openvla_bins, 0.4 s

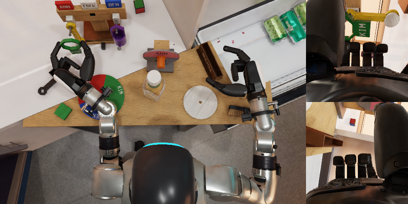R 207 -115 768, -83 -51 -23, 50 -86 11, 99, tips -67 41 191, -70 157 197, -56 85 122, -74 95 116, -93 101 109. L -250 -169 761, -4 -96 -28, 100 -5 1, 55, tips -25 -57 199, -26 -133 205, -29 -83 134, -49 -87 131, -70 -93 128. Camera 878, 0 -18 -98

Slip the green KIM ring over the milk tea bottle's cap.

128 128 128 128 128 128 255 128 128 128 128 128 128 128 128 128 128 128 128 128 128 128 142 133 119 137 119 180 107 128 128 128 128 128 128 128 128 128 128 128 128 128 128 128
